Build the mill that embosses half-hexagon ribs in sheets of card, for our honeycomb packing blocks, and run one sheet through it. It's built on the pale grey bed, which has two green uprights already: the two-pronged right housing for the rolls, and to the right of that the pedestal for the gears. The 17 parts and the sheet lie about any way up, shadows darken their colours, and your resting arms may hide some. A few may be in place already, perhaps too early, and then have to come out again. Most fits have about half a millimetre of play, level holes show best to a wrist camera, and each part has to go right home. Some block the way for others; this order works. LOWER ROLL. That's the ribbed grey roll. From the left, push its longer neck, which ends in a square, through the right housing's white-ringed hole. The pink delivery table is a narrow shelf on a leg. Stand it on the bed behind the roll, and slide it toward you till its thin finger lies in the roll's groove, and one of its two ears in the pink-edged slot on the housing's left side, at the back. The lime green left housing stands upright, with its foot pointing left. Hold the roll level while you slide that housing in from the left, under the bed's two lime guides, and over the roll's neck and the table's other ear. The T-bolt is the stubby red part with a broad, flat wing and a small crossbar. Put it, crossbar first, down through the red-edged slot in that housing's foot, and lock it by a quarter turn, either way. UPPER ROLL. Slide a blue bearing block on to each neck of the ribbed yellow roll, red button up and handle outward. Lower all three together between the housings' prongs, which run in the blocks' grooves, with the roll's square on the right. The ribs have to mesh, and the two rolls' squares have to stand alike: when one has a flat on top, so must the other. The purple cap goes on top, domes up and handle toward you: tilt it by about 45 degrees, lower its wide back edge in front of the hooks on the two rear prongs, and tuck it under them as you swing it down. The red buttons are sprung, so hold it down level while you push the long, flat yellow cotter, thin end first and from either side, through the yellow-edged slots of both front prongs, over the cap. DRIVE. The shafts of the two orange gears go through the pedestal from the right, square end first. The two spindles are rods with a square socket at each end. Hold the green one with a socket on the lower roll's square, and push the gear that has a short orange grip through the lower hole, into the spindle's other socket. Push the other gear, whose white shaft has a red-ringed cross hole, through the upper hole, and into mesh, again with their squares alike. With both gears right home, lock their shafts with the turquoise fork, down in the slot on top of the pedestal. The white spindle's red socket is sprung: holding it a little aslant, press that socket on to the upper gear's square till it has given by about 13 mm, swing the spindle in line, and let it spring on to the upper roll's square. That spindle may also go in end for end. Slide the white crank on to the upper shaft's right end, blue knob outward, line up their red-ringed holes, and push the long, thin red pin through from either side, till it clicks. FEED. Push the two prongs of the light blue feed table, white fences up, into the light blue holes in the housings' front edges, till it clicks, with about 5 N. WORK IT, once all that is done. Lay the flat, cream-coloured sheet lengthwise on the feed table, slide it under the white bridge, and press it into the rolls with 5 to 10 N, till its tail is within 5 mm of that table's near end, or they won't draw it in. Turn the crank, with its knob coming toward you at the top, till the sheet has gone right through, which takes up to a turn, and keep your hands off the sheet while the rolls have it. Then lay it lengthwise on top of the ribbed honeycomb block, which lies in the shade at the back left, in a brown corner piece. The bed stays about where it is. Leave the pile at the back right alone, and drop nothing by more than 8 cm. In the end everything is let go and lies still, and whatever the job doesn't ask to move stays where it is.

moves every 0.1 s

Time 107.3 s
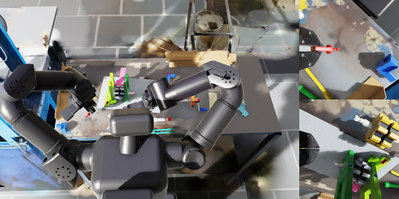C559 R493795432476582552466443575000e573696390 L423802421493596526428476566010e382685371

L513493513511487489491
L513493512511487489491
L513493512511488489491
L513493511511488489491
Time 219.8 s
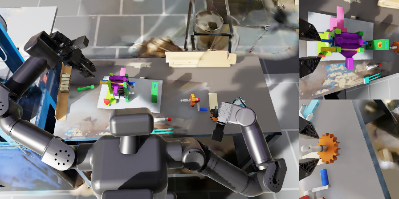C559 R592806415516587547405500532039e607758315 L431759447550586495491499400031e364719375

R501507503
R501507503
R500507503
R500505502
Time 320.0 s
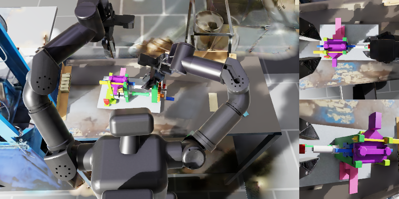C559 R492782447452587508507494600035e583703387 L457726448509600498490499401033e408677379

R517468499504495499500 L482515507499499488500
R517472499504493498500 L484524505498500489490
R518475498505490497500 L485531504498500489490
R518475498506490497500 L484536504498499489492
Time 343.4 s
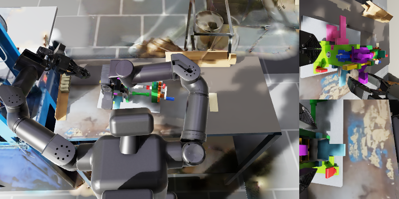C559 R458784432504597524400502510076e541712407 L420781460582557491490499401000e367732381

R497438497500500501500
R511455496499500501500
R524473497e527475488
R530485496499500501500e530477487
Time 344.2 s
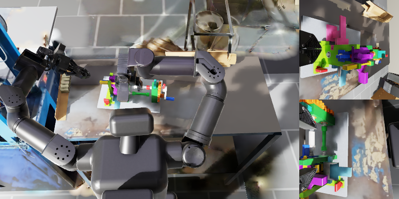C559 R477769430503598522400501509076e560702400 L420781460582557491490499401000e367732381

R524505500499500500496e521492489
R532504501499500500500
R538507501
R524505501
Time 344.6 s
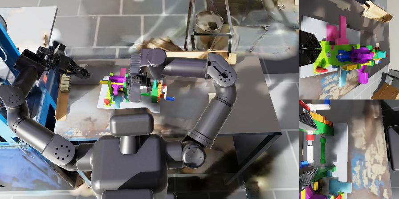C559 R489772430502598520400501509073e570702395 L420781460582557491490499401000e367732381

R523505500499500500500
R530506500e523500486
R537508500498500500500e528502483
R525504500
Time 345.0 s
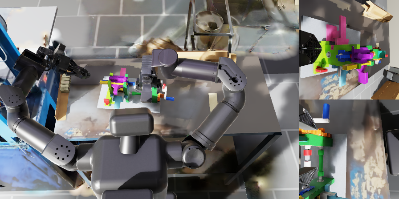C559 R501774429502598518400501508073e579704390 L420781460582557491490499401000e367732381

R525504501499500500494
R531505500499500500494
R537507501499501501495
R524505500
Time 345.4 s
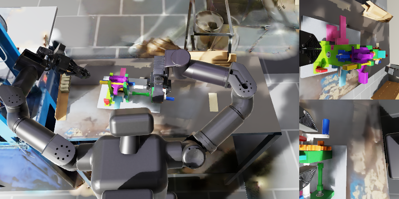C559 R513776430502598517400501508068e588707385 L420781460582557491490499401000e367732381

R524506500
R530507499499499500500
R536509499e519507481
R525506500e512502487
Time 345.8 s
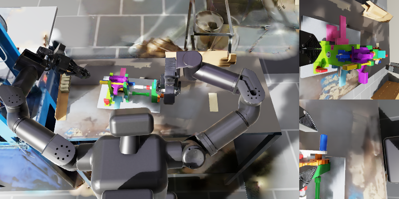C559 R524780429502599516400501507068e595711379 L420781460582557491490499401000e367732381

R525503502499501500494
R530504502499500500494
R537507502499501500495
R525505501
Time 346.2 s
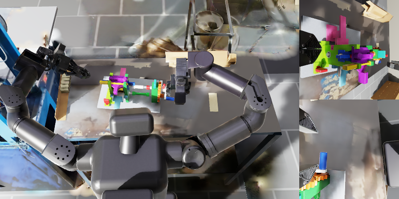C559 R536781429502599515400501507062e600714373 L420781460582557491490499401000e367732381

R525505501498501501500
R531507500
R538509501
R525506500
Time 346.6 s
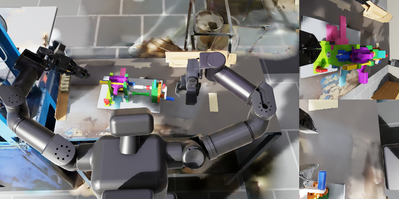C559 R548784429501599514400500507062e604718368 L420781460582557491490499401000e367732381

R524505500498501500500
R530506500e505503490
R537508501
R525504501
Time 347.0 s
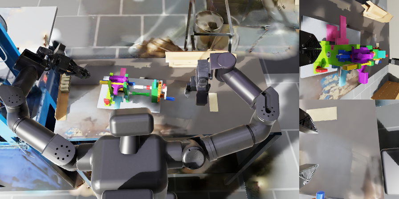C559 R559787429502599512400501507062e607720364 L420781460582557491490499401000e367732381

R524504501499500501500
R530506501
R537508502
R524506500499501501500
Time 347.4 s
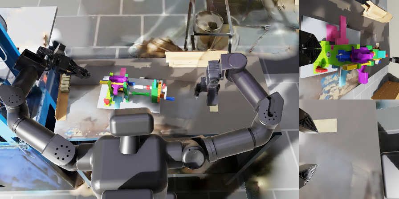C559 R571789429501599511400501506062e608722361 L420781460582557491490499401000e367732381

R524506500498501501500
R530509500
R536511501
R524507500499501500500
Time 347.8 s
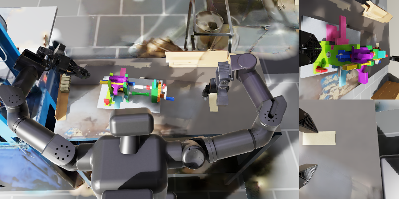C559 R583792429501600509400501506062e609724360 L420781460582557491490499401000e367732381

R519514501498501500500
R519523502
R520526501
R511515500
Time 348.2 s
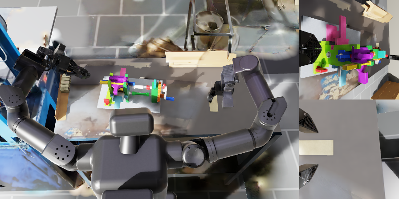C559 R590800430502600508400501507062e609725361 L420781460582557491490499401000e367732381

R503514500499500501500
R500516501
R500516501
R499513501
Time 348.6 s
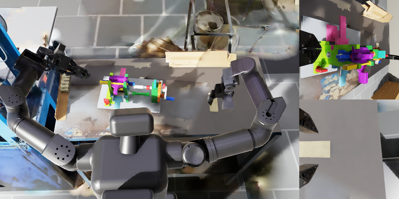C559 R591806430501600507400500507062e609726362 L420781460582557491490499401000e367732381

R498510501
R498508501499499500500e498496504
R498507501e498495504
R500505503
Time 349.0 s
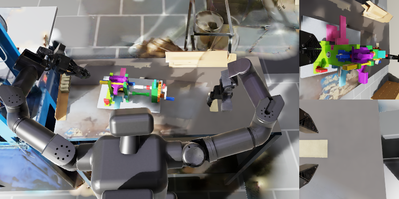C559 R591810430501600506400501506062e608726363 L420781460582557491490499401000e367732381

R500505502
R499506501
R498504501
R498501501
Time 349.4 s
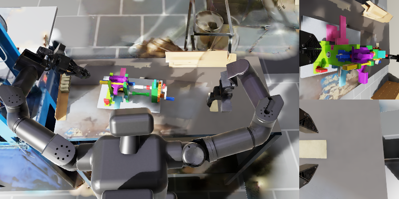C559 R591812430501600506400501506062e608726363 L420781460582557491490499401000e367732381

hold
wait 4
R500503501500500500492
R500506501500500500492
R501506500499500500493
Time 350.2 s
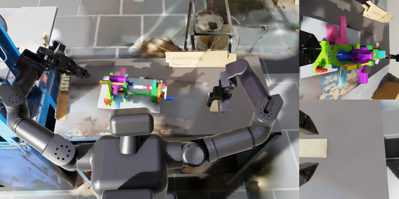C559 R590813431501600507400500506056e608726363 L420781460582557491490499401000e367732381

R500506500
R501507501
R501506501
R501506501
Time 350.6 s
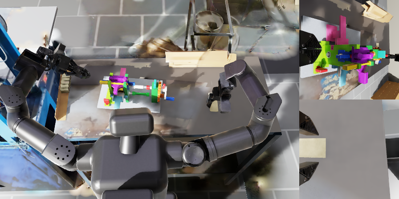C559 R590816431501600506400500506054e607727365 L420781460582557491490499401000e367732381

R500507501
R500506500
R500506500
R500507500
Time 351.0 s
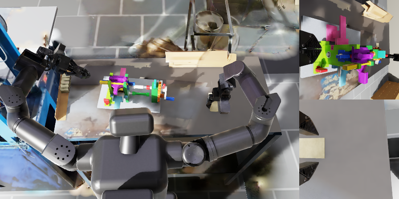C559 R590818432501600506400500506054e607727365 L420781460582557491490499401000e367732381

R500506500
R500506500
R500507500
R500506499
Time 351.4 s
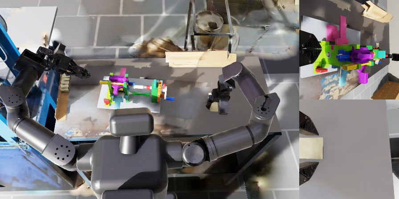C559 R590820432501600506400500506054e607728365 L420781460582557491490499401000e367732381

R500504499
R500503500
R500503500
R500503500
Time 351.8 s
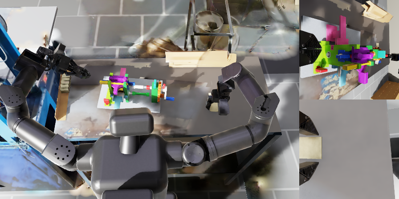C559 R590822432501600506400500506054e607728366 L420781460582557491490499401000e367732381

R500503500
R500503500
R500503499
R500503499
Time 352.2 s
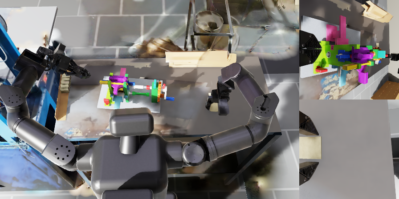C559 R590822432501600506400500506054e607728366 L420781460582557491490499401000e367732381

R500502499e499496501
R500500500
hold
R500499500
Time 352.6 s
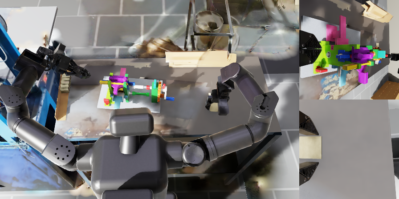C559 R590822432501600506400500506054e607727366 L420781460582557491490499401000e367732381

hold
hold
R501499500500500500495
hold
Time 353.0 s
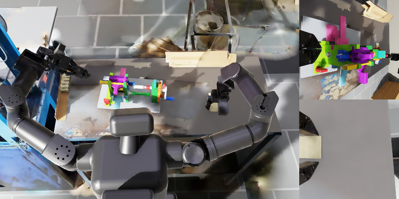C559 R590822432501600506400500506052e607727366 L420781460582557491490499401000e367732381

R501499500500500500481
R500499499500500500483
R500500499500500500487
R500500499500500500489
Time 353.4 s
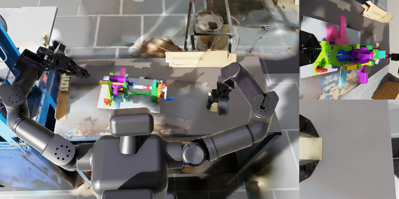C559 R590822432501600506400500506045e607727366 L420781460582557491490499401000e367732381

R500500499500500500489
R500500500500500500489
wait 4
R499491499
R499481499
R487478495
R477481489
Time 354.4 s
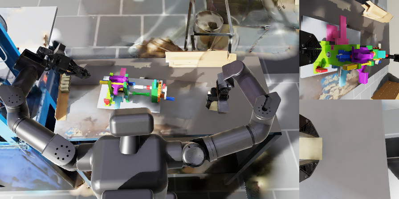C559 R587816430501600505400501506045e607726364 L420781460582557491490499401000e367732381

R471483484
R483490491
R481493491
R475492487
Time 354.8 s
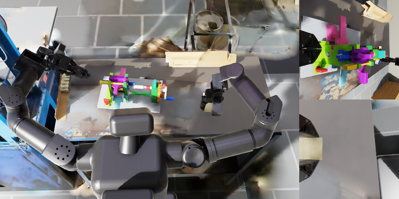C559 R578812425501600506400501506045e609727360 L420781460582557491490499401000e367732381

R468490483501500501490
R480493489
R479494488
R473492486
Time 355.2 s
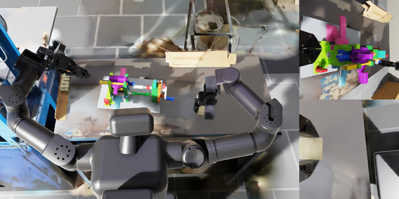C559 R568809419501600506400500507045e610728356 L420781460582557491490499401000e367732381

R467491483
R479494489
R479494489
R474492486
